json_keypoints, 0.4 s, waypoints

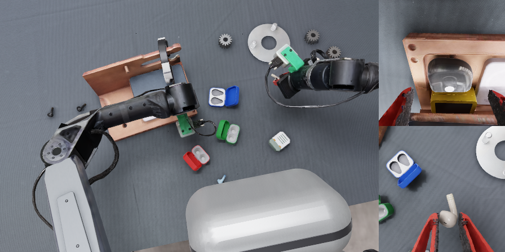R 453 -225 159, 40 26 -88, 47 -88 -5, 17. L 472 56 70, 26 3 -96, -11 99 0, 68. Camera 165 84 1024, 24 -5 -97, -21 -98 0
{"right": {"points": [404.7, -256.5, 264.4, 444.1, -208.7, 160.0, 461.4, -240.9, 158.2]}, "left": {"points": [440.7, 52.4, 185.7, 467.1, 99.9, 70.1, 477.0, 12.6, 69.8]}}

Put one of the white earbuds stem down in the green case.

{"right": {"points": [398.6, -238.3, 220.6, 414.5, -179.6, 116.7, 415.9, -197.9, 108.6]}, "left": {"points": [440.5, 52.3, 185.8, 467.0, 99.6, 70.1, 476.8, 12.5, 70.0]}}
